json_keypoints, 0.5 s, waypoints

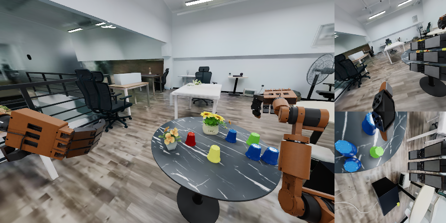R 719 -586 227, 0 0 -100, -5 100 0, 74, tips -132 -45 138, -176 -128 131, -154 -159 128, -130 -184 115. L 492 404 242, 94 27 -19, 32 -90 29, 87, tips -133 50 136, -179 148 125, -153 175 125, -127 201 113. Base. Camera 75 0 515, 92 1 -38, 1 -100 -1
{"right": {"points": [718.8, -585.5, 346.5, 721.6, -632.8, 226.6, 717.0, -538.5, 226.5], "thumb": [-132.0, -44.6, 138.1], "index": [-176.3, -128.1, 130.6], "middle": [-154.3, -158.6, 128.2], "ring": [-129.6, -184.3, 115.2]}, "left": {"points": [378.5, 371.7, 265.7, 508.6, 355.9, 257.8, 474.8, 452.2, 226.9], "thumb": [-133.0, 49.7, 136.2], "index": [-179.2, 147.7, 125.4], "middle": [-153.2, 175.3, 125.1], "ring": [-127.4, 200.8, 112.6]}, "base": [0.0, 0.0, 0.000]}

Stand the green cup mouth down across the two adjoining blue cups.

{"right": {"points": [711.6, -575.6, 188.0, 713.1, -621.7, 67.8, 708.9, -528.6, 68.1], "thumb": [-131.7, -45.3, 137.7], "index": [-176.6, -128.3, 130.5], "middle": [-153.7, -158.2, 128.3], "ring": [-129.9, -184.5, 115.1]}, "left": {"points": [378.6, 371.7, 265.8, 508.6, 356.1, 257.8, 474.8, 452.0, 227.0], "thumb": [-132.9, 49.4, 136.5], "index": [-179.7, 148.1, 125.2], "middle": [-153.5, 175.7, 124.9], "ring": [-127.5, 200.9, 112.5]}}
